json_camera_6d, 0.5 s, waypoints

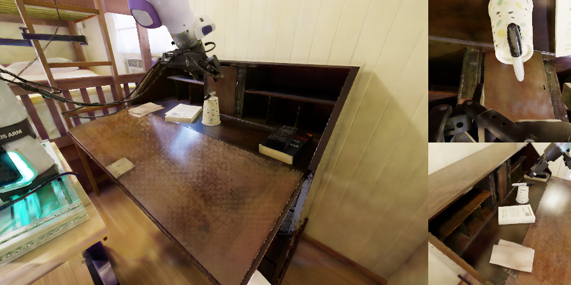R -30 -248 681, 30 43 85, -88 -23 42, 84. Camera 294, 1 -88 -47
{"arm": {"position": [-0.030, -0.248, 0.681], "rotation": [-0.379, 0.873, -0.307, -0.876, -0.232, 0.424], "gripper": 0.084}}

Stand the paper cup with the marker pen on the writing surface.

{"arm": {"position": [-0.029, -0.249, 0.680], "rotation": [-0.380, 0.870, -0.314, -0.876, -0.231, 0.423], "gripper": 0.084}}
